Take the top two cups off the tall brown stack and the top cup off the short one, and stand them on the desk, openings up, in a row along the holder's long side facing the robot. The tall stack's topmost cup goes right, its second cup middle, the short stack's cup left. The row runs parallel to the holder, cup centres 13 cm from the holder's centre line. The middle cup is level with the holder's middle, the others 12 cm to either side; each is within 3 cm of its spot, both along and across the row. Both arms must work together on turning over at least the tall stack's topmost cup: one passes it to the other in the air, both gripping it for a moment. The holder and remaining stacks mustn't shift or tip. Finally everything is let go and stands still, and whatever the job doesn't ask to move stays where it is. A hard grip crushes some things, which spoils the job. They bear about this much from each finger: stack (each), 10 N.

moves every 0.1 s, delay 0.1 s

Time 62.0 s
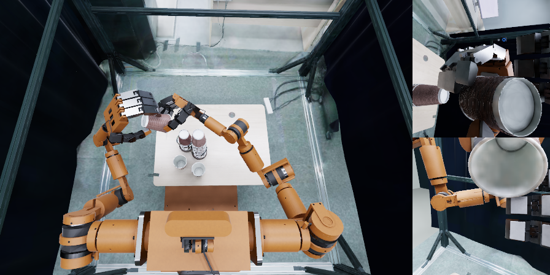C572 R458733338447519417532414460055e580764284 L444726338568573511530458586071e409778265

L496505498500500500518
L494500498500500500508
L492495497
L491492497500500500505
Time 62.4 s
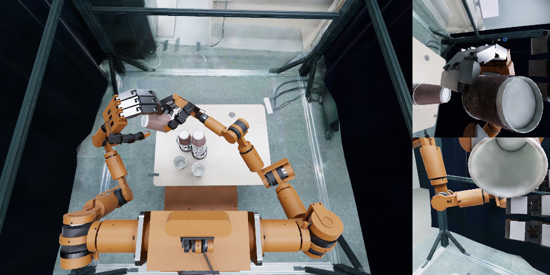C572 R458733338447519417532414460055e580764284 L442727337568573511531459586093e408778264

L492493498500500500505
L492493498
L491492497
L491492497
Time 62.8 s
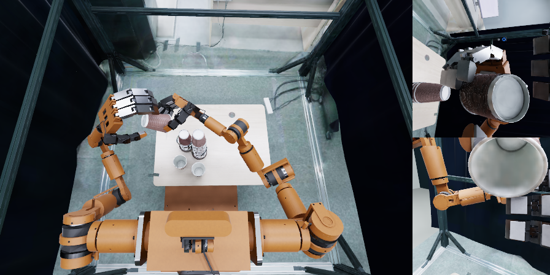C572 R458733338447519417532414460055e580764284 L438724335568573511531459586097e406778265

L492493497
L492493497
L491492498
L491492498
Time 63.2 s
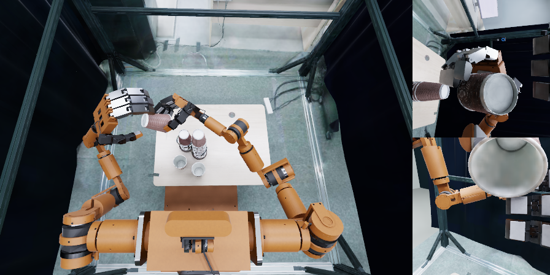C572 R458733338447519417532414460055e580764284 L435721334568573511531459586097e403778265

L491492497
L495496498
hold
hold
